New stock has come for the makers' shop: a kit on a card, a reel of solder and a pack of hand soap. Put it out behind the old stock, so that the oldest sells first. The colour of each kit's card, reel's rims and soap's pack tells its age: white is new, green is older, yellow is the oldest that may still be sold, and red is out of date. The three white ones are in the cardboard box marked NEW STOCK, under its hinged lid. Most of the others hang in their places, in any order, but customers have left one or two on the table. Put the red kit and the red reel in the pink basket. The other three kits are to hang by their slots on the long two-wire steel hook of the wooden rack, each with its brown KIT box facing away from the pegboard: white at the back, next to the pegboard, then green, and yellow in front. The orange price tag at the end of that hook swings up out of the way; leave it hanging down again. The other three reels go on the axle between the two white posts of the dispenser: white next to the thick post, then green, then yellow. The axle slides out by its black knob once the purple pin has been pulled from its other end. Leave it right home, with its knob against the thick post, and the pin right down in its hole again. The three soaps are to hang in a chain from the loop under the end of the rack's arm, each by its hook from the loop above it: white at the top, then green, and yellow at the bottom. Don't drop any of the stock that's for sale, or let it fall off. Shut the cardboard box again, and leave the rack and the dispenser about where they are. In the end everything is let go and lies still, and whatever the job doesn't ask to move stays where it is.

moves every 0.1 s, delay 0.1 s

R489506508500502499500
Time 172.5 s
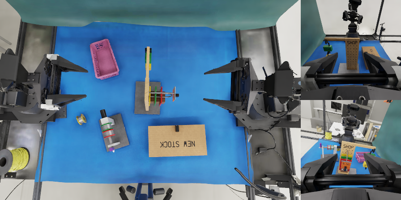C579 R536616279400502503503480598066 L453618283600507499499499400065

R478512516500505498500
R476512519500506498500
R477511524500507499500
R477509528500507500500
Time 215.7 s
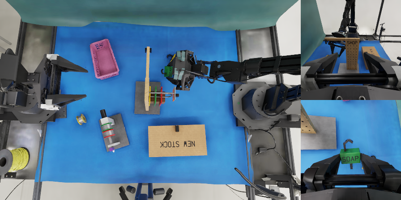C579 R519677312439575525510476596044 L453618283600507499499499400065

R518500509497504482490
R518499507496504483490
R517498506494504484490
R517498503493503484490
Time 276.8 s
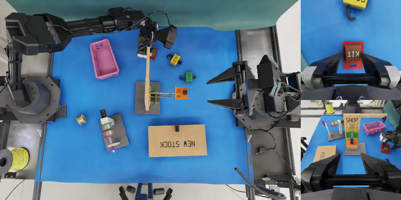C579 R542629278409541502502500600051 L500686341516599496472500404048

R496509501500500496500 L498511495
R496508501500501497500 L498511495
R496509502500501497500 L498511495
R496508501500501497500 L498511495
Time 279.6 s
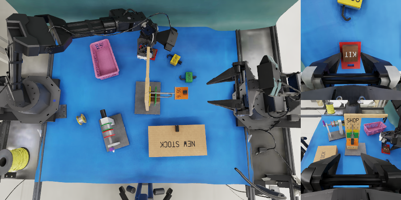C579 R542629278409541501501499600051 L499686339513599494471498404048

R496509502500501496500 L499495502
R496509502500501496500 L499494502
R496510501499501496500 L499495502
R496509501499501497500 L499495502
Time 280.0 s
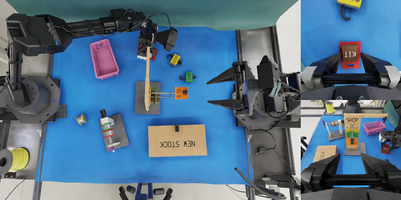C579 R542629278409541502502499600051 L499686339513599494471498404048

R496509501499500496500 L499495502
R496508501500500497500 L499495502
R496509502500501496500 L499495502
R496509502500501496500 L500494502
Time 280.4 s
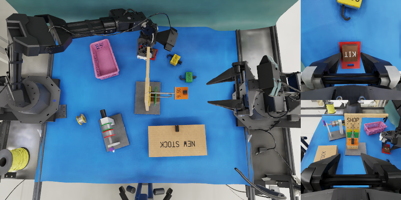C579 R542629278409541501501499600051 L499686339513599494471498404048

R496509501500501497500 L500494502
R496509501499501496500 L500495502
R496508501500501497500 L499496502
R496509501500500497500 L500495502
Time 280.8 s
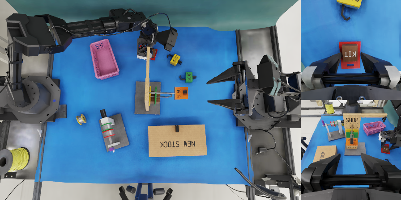C579 R542629278409541502502500600051 L499686339513599494471498404048

R496510500500500496500 L500495502
R496508501500500497500 L499496501
R496509501500501496500 L500496501
R496509501499501496500 L499497502
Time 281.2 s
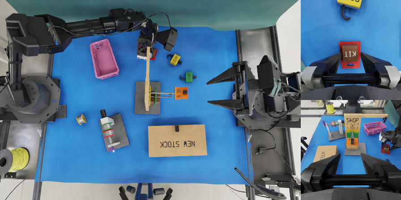C579 R542629278409541502502499600051 L499686339514599494471499404048

R496509501500501496500 L500497501
R496509501500500496500 L500497502
R496509500500500496500 L499497502
R496509501500500497500 L500497501
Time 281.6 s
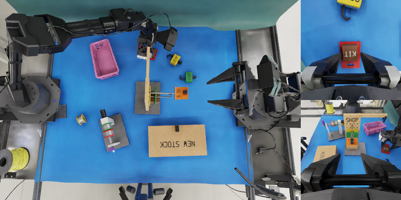C579 R542629278409541502502500600051 L499686339514599494471499404048

R496509501500501497500 L499497501
R495508502500501497500 L499497501
R496509501500500496500 L500497502
R496510500500500496500 L500497501
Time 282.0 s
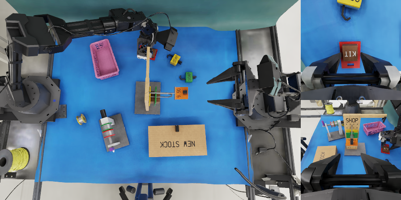C579 R542628278409541502501499600051 L499686339514599494471499404048

R496510501499501496500 L498502502
R496509502500501496500 L497506500
R496509501500500496500 L496509500
R496509501500500496500 L497507501
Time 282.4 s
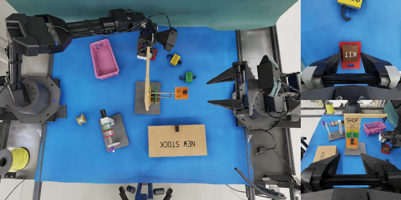C579 R542629278409541501501499600051 L499687339514599495471499404048

R496509502499501496500 L497507501
R496508503499501497500 L497510500
R496509503500501497500 L497510500
R496510502500501496500 L497509499
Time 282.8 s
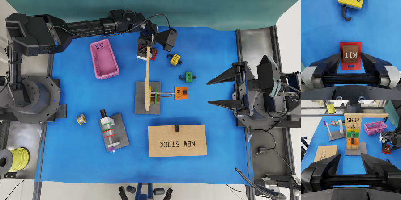C579 R542629278409541501501500600051 L500687339515599496471500404048

R496509502500501496500 L496509499
R496509502500501496500 L498506500
R496509501499501496500 L499504500499499501500
R496508501499501497500 L500504501
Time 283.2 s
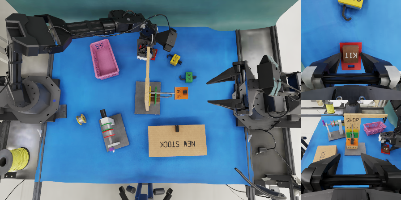C579 R542629278409541502501499600051 L499688339515599495471500404048

R496508501500501497500 L500504501
R496510501500501496500 L499505501
R496509500500500496500 L499506501
R496510500500500496500 L499506501
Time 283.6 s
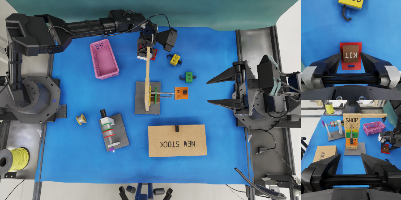C579 R542629278409541502502500600051 L500687339515599496471500404048

R496510501500500496500 L499506501
R496509501500500496500 L499506501
R496508501500501497500 L499506501
R496509502499501496500 L500504501
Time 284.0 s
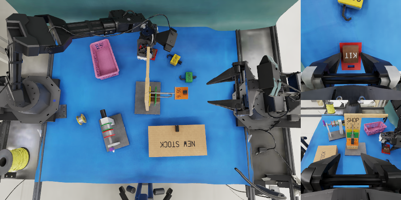C579 R542629278409541502502500600051 L499688339515599495472500404048

R496509501500501496500 L500502501
R496509501500500496500
R496509501500501497500
R496509501500501496500
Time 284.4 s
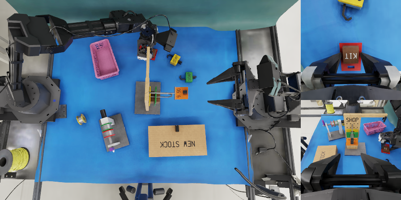C579 R542629278409541502502500600051 L499688339515599495472499404048

R495508501500500497500
R496508500500500497500
R496508501499500497500
R496510502500501496500
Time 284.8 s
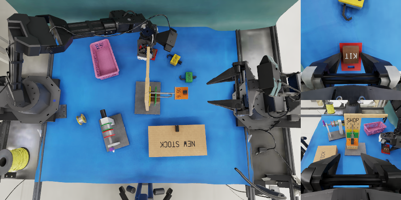C579 R542629278409541501501499600051 L499688339515599495472499404048

R496509502500501496500
R496510502500501496500
R496509501500501496500
R496510501499501496500
